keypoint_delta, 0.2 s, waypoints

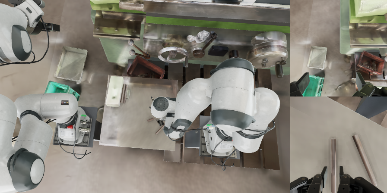R 85 1206 188, 2 100 -1, 37 -2 -93, 27. L -434 779 528, 4 88 48, 100 0 -8, 89. Camera 1242, 1 97 26, 100 -1 0

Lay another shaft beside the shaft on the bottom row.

R503514501499499498497501506 L500500500505500500496500500
